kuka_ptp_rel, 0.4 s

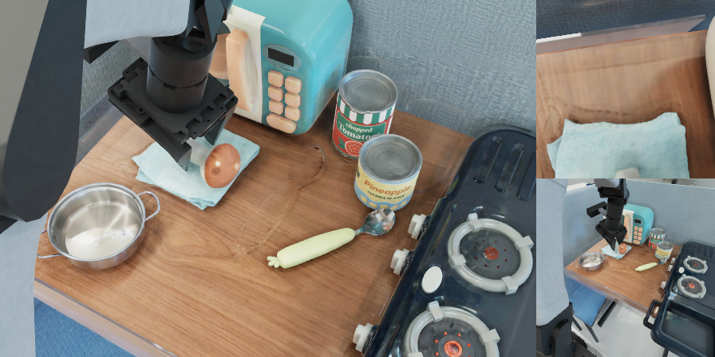R joints 14 119 84 -42 -16 -65, 405 108 29, 14 32 -94, 98 -18 9, 42. Camera 44 -185 588, 52 29 -80, 49 -87 0

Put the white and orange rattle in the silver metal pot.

PTP_REL {A1 0.03, A2 0.47, A3 0.85, A4 -0.89, A5 0.14, A6 -0.38}
GRIP(36.8)
